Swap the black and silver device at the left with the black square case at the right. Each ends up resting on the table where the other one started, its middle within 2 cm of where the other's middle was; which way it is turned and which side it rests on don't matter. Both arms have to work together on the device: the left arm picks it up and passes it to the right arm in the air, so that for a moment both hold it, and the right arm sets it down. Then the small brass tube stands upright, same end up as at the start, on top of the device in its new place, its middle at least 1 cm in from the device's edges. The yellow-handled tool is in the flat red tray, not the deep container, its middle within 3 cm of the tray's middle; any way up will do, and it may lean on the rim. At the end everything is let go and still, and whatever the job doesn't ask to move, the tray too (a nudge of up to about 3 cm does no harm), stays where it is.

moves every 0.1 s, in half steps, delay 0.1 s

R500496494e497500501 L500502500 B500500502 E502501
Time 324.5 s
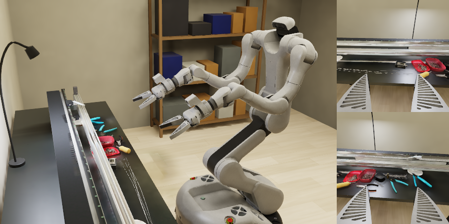C520 R450662744415541468463497593119e600645792 L492661635415541467464499593120e642645683 E500530

R501480475499494502500e489498506
R506460446499486504500e477494515
R509442426499480504500e464490520
R518432415500476504500e455484527
R529430408502472505500e448480535
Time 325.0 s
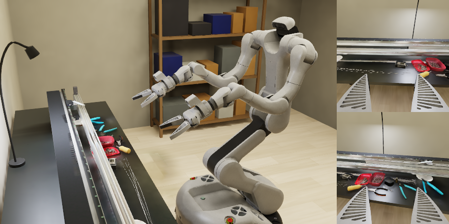C520 R453655731418539458453498588119e596644795 L492661635415541467464499593120e642645683 E500530

R543440407507468503500e441476541
R555454414513466501500e436468548
R567472427516466498500e434462554
R575496450519466495500e436458559
R579518475523468492500e441452563
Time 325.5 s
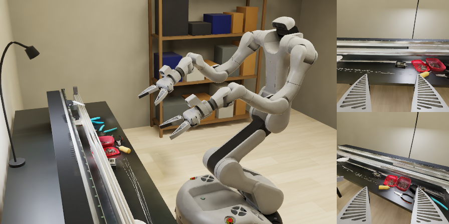C520 R472646705439547436426494567119e581635807 L492661635415541467464499593120e642645683 E500530

R581538502526472489500e445448564
R578552531529476486500e451444565
R573560554530480484500e456442564
R568560574530486484500e464444563
R562556584528490483500e471446557
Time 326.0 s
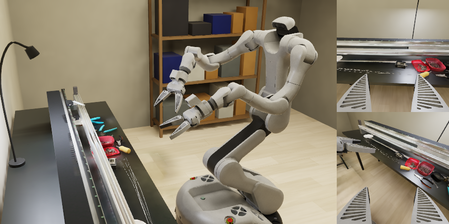C520 R495660708461567437412494547119e570625821 L492661635415541467464499593120e642645683 E500530

R556550588526492482500e478450551
R546542585522494483500e484456545
R537530575518496486500e489464539
R529520557513498490500e493472529
R517510534507500494500e497484518
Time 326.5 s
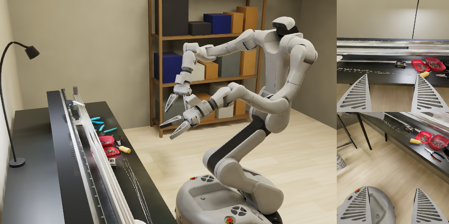C520 R510672728478584450409500540119e566614833 L492661635415541467464499593120e642645683 E500530

R504504517e499494508
R502502505
R503504503
R502502501
hold
R504502501
R504504501
hold
L506510496e509502493
L527536487501506498500e539506477
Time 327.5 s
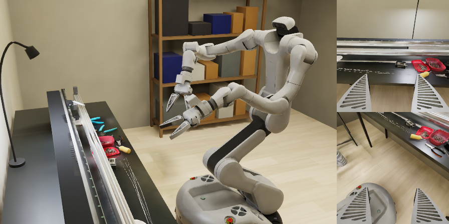C520 R510672730478585451409500541119e566613835 L492661635415541467464499593120e644645682 E500530

L556566477499514497500e578510455
L584586473498520495500e613506437
L607592479498524493500e632492427
L618584488497528492500e639474425
L619570504497530490500e630458431
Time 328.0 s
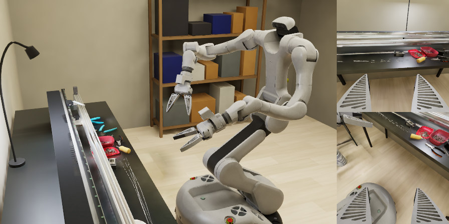C520 R511673730479585451409500541119e566613835 L512678633411542484482499598120e667644669 E500530

L607554518499528491500e609448440
L585536525499524491500e580450454
L555524517498516493500e548466471
L523512507499506497500e520484488
L506504502
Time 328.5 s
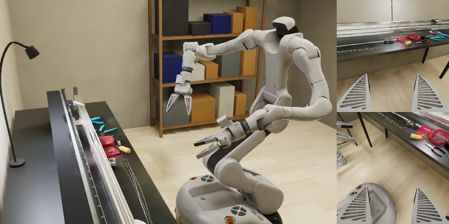C520 R511673730479585451409500541119e566613835 L529686637412547499499501600120e686635659 E500530

hold
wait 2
B505498501
B509496501
B514494502
B517492502
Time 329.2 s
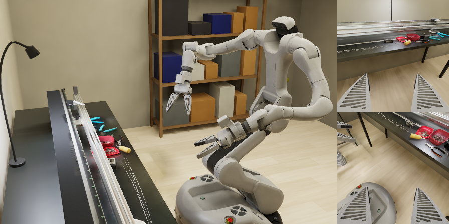C520 R510673730479585451409500541119e565613835 L529686637412547499499500600120e686635659 E500530

B519492503
B520491503
B520491503
B520491503
B520491503
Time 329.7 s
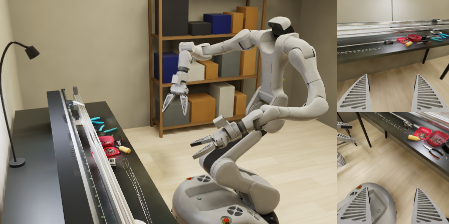C520 R504673730479585451408500540119e559613834 L524686636412547498498500600120e681635659 E500530

B520491503
B520491502
B520491502
B520491502
B519491503
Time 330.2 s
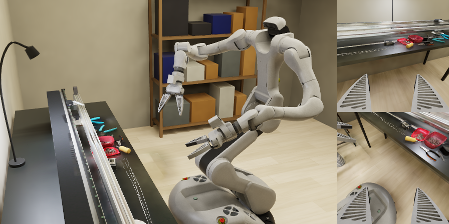C520 R498673729479585451408500540119e552613834 L518686636412547498498500600120e675635660 E500530

B519491503
B519491503
B520491503
B520491503
B520491503
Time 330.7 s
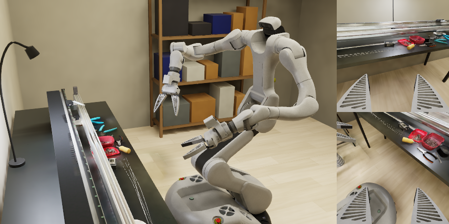C520 R492673729480585451408500539119e545613834 L512686636412547497497500600120e669635660 E500530

B520491503
B520491502
B520491502
B520491502
B520491503
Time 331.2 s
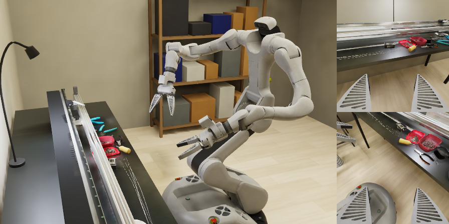C520 R486673728480585451408500538119e538613834 L507686635412547497496500600120e664635661 E500530

B520491503
B519491503
B519491503
B519491503
B520491503
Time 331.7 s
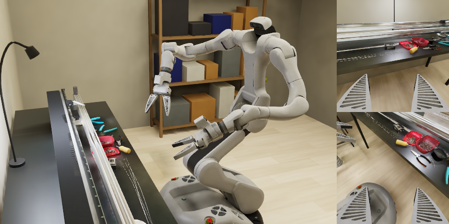C520 R480673727480585451407500538119e532613834 L502686635412547496496500600120e658635662 E500530

B520491502
B520491502
B520491503
B520491503
B520491503
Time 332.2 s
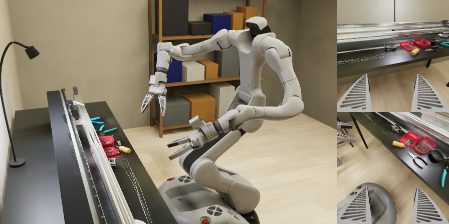C520 R474673727481585450407500537119e525613833 L496686634412547496495500600120e653635662 E500530

B520491503
B520491502
B519491502
B519491503
B519491503
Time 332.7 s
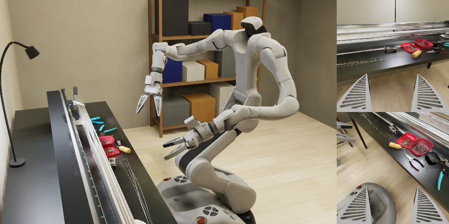C520 R468673726481585450407500537119e518613833 L490686634412547495494500600120e647635662 E500530

B520491503
B520491503
B520491503
B520490503
B520490503
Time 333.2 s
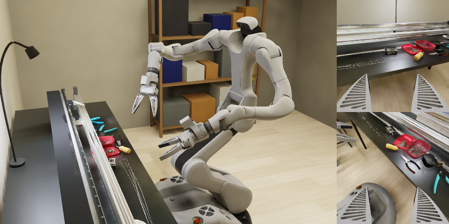C520 R461673725481585450407500536119e511613832 L485686633412547494494500600120e641635663 E500530

B520491502
B520491502
B520491503
B519491503
B519491503
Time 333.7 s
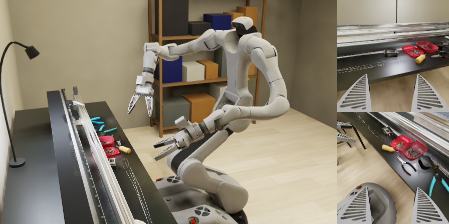C520 R455673725481585450406500535119e504613832 L479686632412547494493500600120e635635663 E500530

B519491503
B520491503
B520491503
B520491502
B520491502
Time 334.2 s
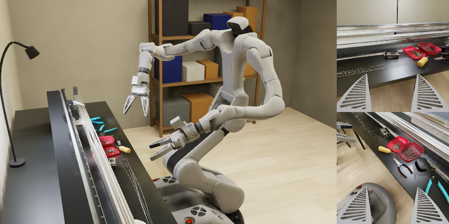C520 R449673724482585450406500535119e497613831 L473686632412547493492500600119e629635664 E500530

B520491503
B520491503
B519491503
B519491503
B519491502
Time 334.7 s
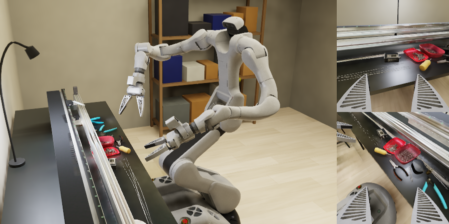C520 R442673723482585450406500534119e490613831 L468686631412547493492500600120e623635664 E500530

B520491503
B520490503
B520490503
B520490502
B520491502
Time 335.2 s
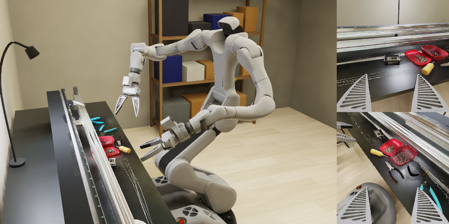C520 R436673722483585450406500533119e483613830 L462686630412547492491500600119e618635664 E500530

B520491503
B520491503
B519491503
B519491503
B519491502
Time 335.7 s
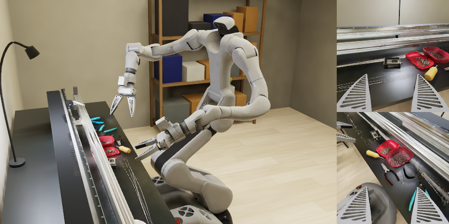C520 R430673721483585450406500533119e476613830 L457686630412547491490500600120e612635665 E500530

B519491502
B520491503
B520491503
B520491503
B520491503
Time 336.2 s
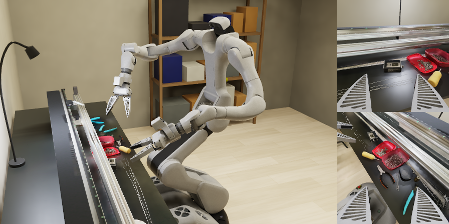C520 R424673720483585449405500532119e470613829 L451686629412547491490500599119e606635665 E500530

B520491503
B520491503
B519491502
B519491502
B519491503
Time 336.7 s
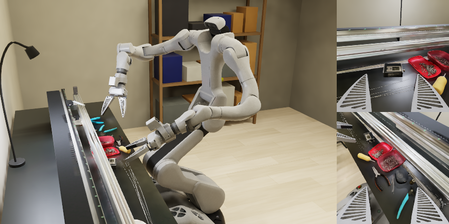C520 R419673719483585449405500532119e464613828 L446686628412547490489500599119e601635665 E500530

B520491503
B515492502
B511494501
B506496500
hold
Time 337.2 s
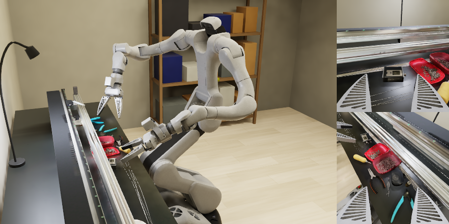C520 R413673718484585449405500531119e458613828 L442686627412547490489500599119e596635665 E500530

hold
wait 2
L495514502502500501486
L487528503502498501486
L471542499
L459548492
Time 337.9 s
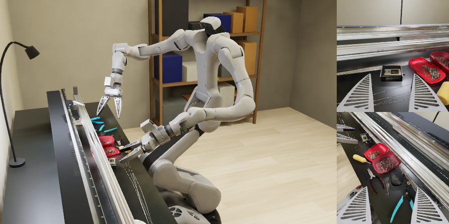C520 R413673718484585449405500531119e457613828 L439690629412547490489499599104e594636666 E500530

L461532489
L466516487
L473512491
L479510493
L488504496498498499460
